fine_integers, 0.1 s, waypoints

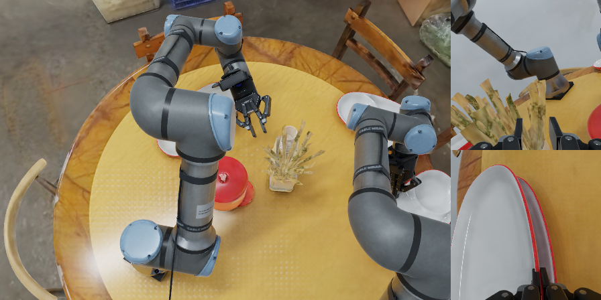R 522 -328 73, -54 -34 -77, 23 82 -52, 5. L 435 127 228, -66 -75 -8, -66 63 -41, 30. Camera -25 -24 1316, 31 18 -93, 50 -87 0
52184,-32800,7305,-5034,-25223,6319,459,43500,12664,22815,3646,-17078,9520,3040

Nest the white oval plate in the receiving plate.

52069,-32446,6494,-4939,-25259,6161,1784,43486,12611,22725,3619,-17060,9571,3025
